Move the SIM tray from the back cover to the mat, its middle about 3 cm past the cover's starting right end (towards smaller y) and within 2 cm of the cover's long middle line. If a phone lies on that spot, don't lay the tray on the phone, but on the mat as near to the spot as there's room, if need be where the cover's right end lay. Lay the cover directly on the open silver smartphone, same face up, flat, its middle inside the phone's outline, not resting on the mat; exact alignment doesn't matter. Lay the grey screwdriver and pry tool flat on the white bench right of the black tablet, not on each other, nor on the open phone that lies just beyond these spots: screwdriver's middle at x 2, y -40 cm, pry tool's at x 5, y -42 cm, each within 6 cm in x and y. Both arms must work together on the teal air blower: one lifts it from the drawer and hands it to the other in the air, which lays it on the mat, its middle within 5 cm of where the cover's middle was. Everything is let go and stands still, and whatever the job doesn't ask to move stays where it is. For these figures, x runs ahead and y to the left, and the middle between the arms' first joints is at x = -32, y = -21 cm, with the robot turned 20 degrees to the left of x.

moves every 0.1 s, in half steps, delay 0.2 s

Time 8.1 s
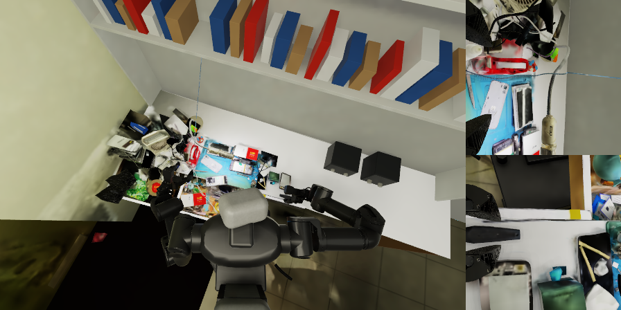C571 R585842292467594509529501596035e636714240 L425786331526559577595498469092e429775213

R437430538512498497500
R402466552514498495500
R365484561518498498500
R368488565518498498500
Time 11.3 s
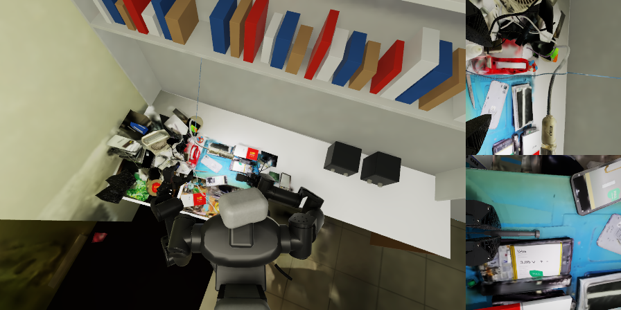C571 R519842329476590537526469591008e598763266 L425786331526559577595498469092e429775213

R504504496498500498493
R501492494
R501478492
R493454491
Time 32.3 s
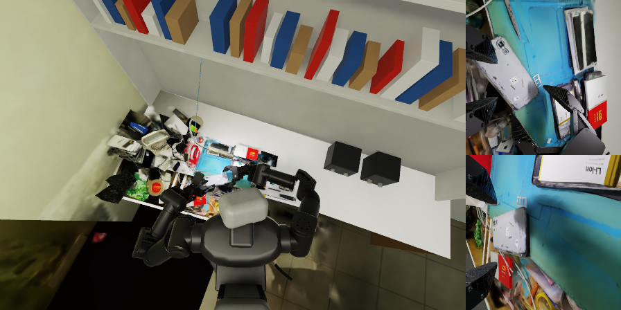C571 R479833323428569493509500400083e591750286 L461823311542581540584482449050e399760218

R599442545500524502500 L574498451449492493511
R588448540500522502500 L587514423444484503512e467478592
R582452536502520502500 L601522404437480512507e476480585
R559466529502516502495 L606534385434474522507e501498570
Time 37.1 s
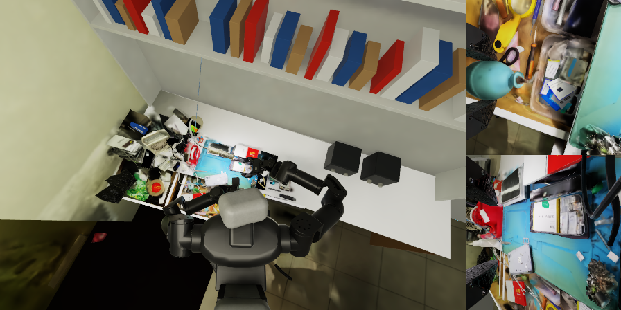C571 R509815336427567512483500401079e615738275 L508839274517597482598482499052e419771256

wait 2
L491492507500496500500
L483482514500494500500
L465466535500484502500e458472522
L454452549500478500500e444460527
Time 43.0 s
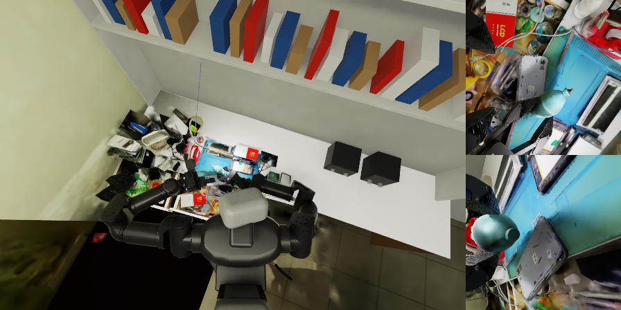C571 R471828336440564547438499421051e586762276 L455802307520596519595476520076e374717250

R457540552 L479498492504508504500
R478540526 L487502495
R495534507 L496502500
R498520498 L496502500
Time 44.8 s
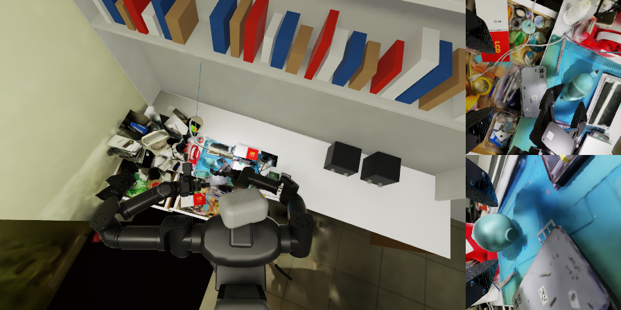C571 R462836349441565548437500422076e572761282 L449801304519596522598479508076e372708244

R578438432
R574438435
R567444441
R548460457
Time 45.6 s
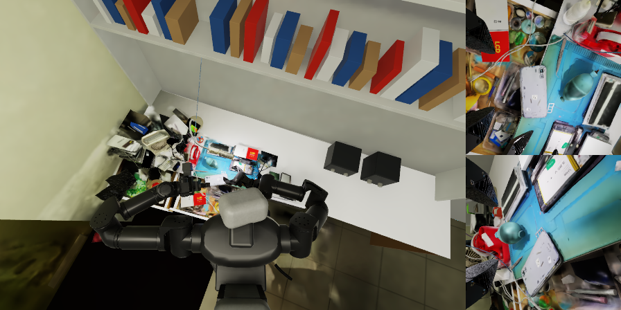C571 R486818330441565548437500422076e601755274 L449801304519596522598479508076e372708244

hold
hold
hold
hold
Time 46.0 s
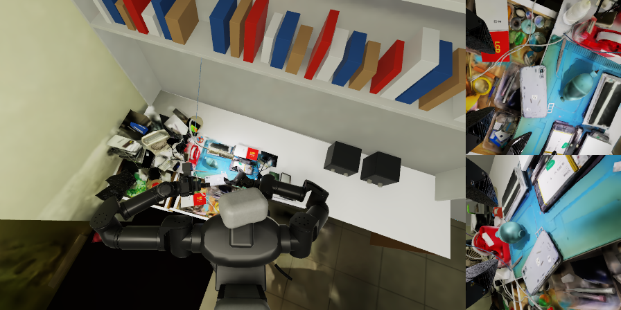C571 R486818330440565548438500422076e602755273 L449801304519596522598479508076e372708244

hold
hold
hold
hold
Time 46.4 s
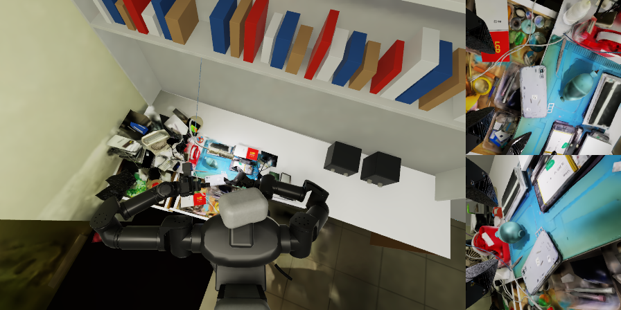C571 R486818330440565548438500422076e602755273 L449801304519596522598479508076e372708244

hold
hold
hold
hold
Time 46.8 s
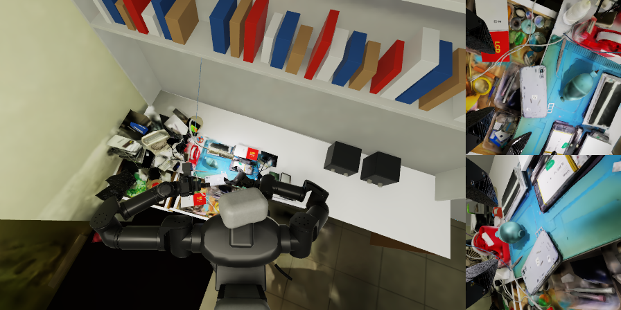C571 R486818330440565548438500422076e602755273 L449801304519596522598479508076e372708244

done
